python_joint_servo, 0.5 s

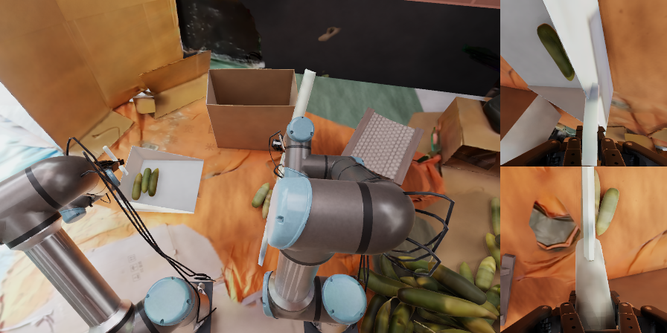R joints 84 -81 128 -158 -87 11, 533 -129 273, 36 1 -93, 25 96 11, 42. L joints 128 -40 102 -171 -144 42, 565 568 170, 66 -51 -55, 37 86 -35, 19. Camera -105 2 1239, 51 1 -86, -1 -100 -2
right.servo_j([1.468, -1.412, 2.239, -2.766, -1.520, 0.193])
right.gripper.move(0.042)
left.servo_j([2.241, -0.705, 1.778, -2.980, -2.514, 0.734])
left.gripper.move(0.019)

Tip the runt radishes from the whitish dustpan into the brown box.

right.servo_j([1.545, -1.355, 2.166, -2.752, -1.528, 0.214])
right.gripper.move(0.001)
left.servo_j([2.170, -0.717, 1.786, -3.011, -2.491, 0.736])
left.gripper.move(0.000)
